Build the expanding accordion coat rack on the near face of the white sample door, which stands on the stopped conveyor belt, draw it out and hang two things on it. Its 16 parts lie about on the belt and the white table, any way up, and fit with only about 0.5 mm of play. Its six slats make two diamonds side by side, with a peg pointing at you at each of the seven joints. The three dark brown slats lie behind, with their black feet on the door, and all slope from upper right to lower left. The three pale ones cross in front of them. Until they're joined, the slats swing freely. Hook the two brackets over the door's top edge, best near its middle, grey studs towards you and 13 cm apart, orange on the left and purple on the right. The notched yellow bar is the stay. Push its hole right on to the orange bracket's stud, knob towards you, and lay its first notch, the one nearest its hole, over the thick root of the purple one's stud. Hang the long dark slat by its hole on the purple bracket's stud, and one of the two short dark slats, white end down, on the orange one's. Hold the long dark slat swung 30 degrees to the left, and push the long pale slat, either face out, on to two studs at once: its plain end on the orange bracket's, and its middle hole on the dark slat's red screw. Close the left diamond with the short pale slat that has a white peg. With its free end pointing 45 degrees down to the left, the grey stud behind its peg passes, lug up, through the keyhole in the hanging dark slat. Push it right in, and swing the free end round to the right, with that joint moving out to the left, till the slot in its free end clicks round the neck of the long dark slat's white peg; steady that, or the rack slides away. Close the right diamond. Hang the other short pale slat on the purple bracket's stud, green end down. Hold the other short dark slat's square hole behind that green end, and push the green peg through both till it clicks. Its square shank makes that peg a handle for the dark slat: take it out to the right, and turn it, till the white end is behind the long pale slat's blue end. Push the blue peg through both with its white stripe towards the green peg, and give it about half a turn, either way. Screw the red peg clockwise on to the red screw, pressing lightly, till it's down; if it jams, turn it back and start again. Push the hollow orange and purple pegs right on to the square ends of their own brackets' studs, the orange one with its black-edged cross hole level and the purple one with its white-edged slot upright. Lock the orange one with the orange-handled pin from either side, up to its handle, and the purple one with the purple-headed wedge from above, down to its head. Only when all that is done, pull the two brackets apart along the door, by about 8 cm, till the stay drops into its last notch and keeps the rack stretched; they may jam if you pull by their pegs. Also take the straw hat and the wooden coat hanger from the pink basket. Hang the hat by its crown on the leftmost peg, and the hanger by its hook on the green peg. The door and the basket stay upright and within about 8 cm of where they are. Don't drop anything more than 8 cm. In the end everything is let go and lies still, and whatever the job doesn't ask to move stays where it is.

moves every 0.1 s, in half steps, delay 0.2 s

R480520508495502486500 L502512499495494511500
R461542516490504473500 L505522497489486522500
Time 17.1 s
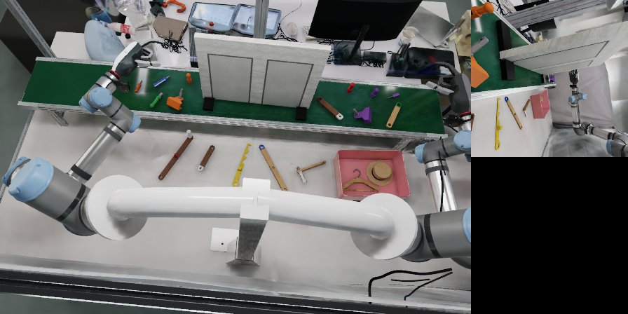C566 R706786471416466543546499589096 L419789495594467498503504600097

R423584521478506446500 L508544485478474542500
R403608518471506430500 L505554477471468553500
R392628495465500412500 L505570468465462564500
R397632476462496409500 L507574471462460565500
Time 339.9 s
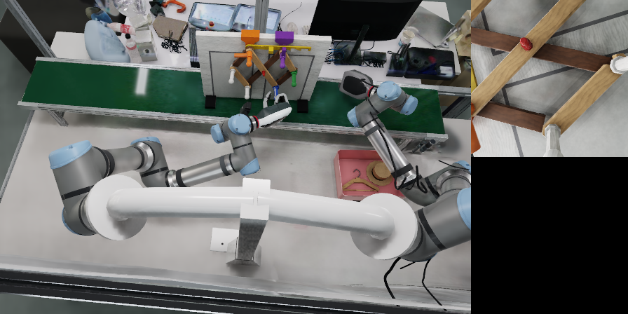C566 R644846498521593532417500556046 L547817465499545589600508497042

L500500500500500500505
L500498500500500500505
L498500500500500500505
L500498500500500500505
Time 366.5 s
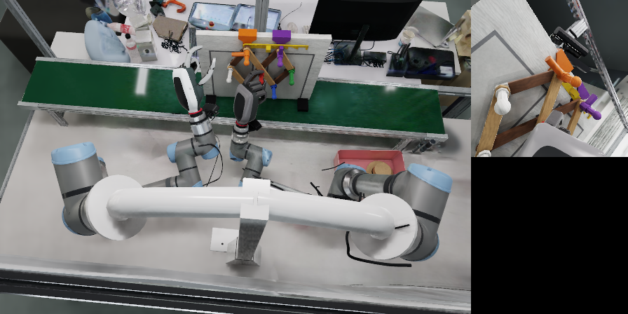C566 R529789468540493592482402501049 L476738453567444550426445538051

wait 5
R500498500501500486500
R498496500501500471500
R497496497500500440500
R497496497498500419500
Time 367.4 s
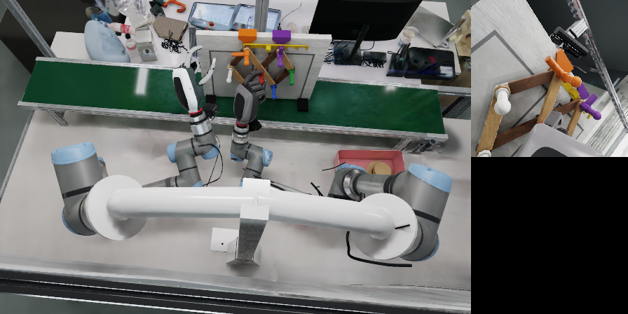C566 R529788468539490592474403500049 L476738453567444550426445538051

R497500497498500405500
R496500499496500403500
R498502500496502403500
R500500500497502401500
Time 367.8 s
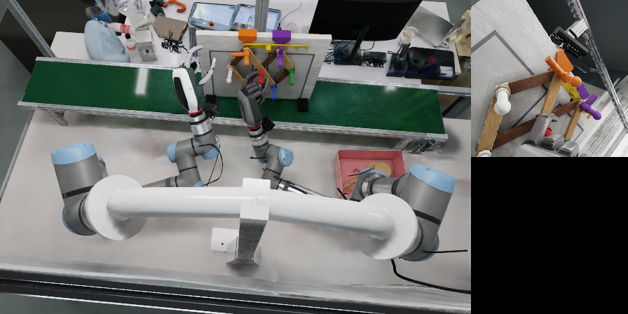C566 R528788467529473592429430501049 L476738453567444550426445538051

R500502500499500401500
R500502502499500401500
R501504502499500401500
R501502502497502401500
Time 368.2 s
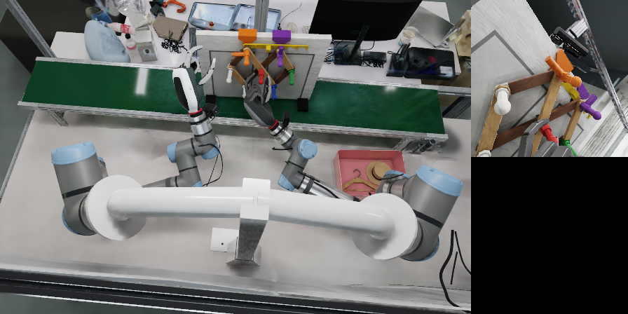C566 R527788468508462592401485502049 L476738453567444550426445538051

R502500500496502404500
R500498498498500405500
R500498498499500426500
R501494496499498444500
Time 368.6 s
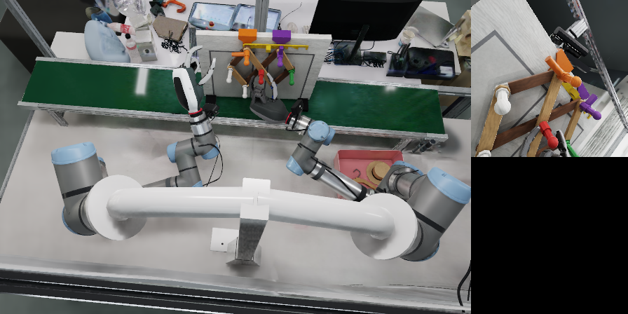C566 R528789468486466593411545503049 L476738453567444550426445538051

R499496498500500475500
R500496500500500490500
hold
hold
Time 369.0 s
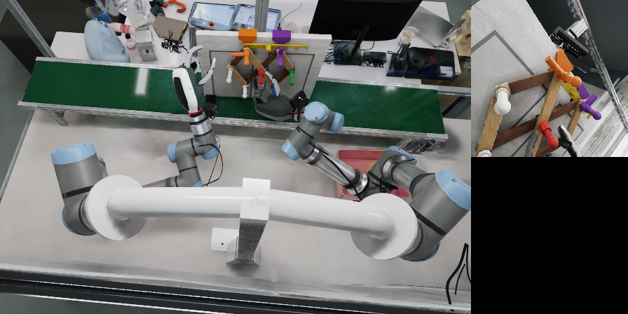C566 R528787468478471593424565503049 L476738453567444550426445538051

R500504498
R500504498
hold
hold
hold
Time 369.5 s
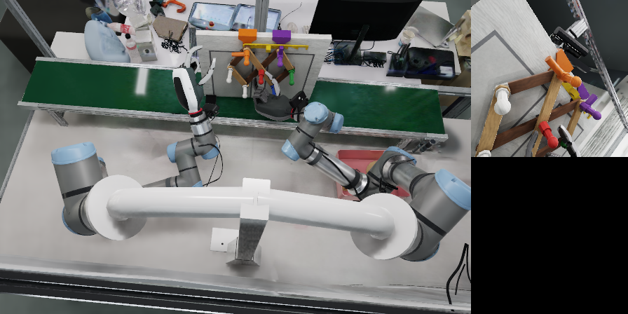C566 R528788468478471593424565503049 L476738453567444550426445538051

R500502498500500508460
R500502498500500518460
R502504499500500527473
R502504499499500529492
